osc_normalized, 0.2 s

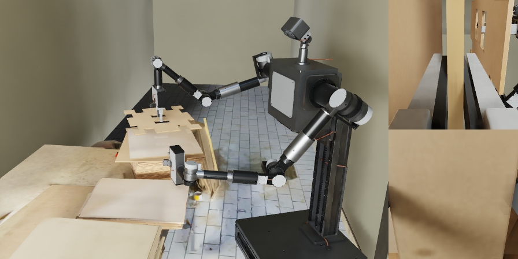R 687 -338 240, -1 0 -100, 4 -100 -1, 59. L 700 3 170, 8 -100 -2, 1 -2 100, 5. Base. Camera 1004 1675 913, -23 -91 -34, -97 24 0

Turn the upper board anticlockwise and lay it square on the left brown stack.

[0.005, 0.000, 0.008, 0.000, -0.003, 0.000, 0.02, 0.001, 0.023, 0.026, -0.002, -0.007, 0.043, 1.00, 0.000, 0.000, 0.000]
